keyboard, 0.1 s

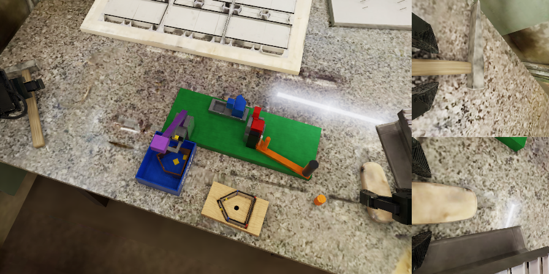R 434 779 218, -1 87 50, 100 -1 3, 78. L -519 773 525, -23 76 60, 93 0 36, 45. Camera 796, 0 90 43, 100 0 0

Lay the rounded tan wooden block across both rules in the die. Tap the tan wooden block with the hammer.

R> f1 x1 L> f1 x1
